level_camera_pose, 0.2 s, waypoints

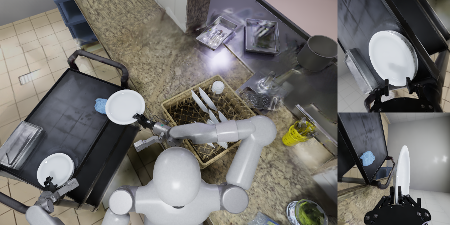R -168 933 469, -81 29 52, -21 -96 21, 8. L -620 1155 190, -32 76 57, 36 65 -67, 39. Camera 1308, 0 88 47, 100 0 0
R458733367419529552479404521008 L345789298468576557536565433039

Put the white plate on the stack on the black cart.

R458733368420528552479404521000 L345789298468576557536565433040
